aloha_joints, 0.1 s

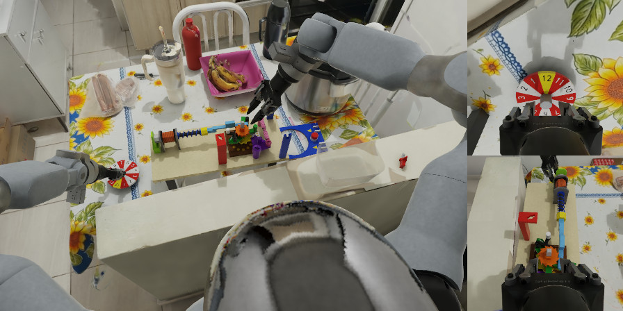R joints -128 -53 78 74 66 -11 -65, 557 -145 298, 0 53 -85, 100 -1 0, 37. L joints 138 51 -45 -81 61 -7 -8, 613 313 57, 43 -22 -88, 45 89 0, 42. Camera 4 48 1019, 51 -13 -85, -25 -97 0
[2.404, 0.898, -0.787, -1.408, 1.063, -0.122, -0.143, 0.41, -2.237, -0.930, 1.358, 1.290, 1.148, -0.191, -1.126, 0.37]

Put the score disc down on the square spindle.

[2.449, 0.918, -0.803, -1.369, 1.056, -0.114, -0.149, 0.40, -2.237, -0.930, 1.358, 1.290, 1.148, -0.191, -1.126, 0.37]
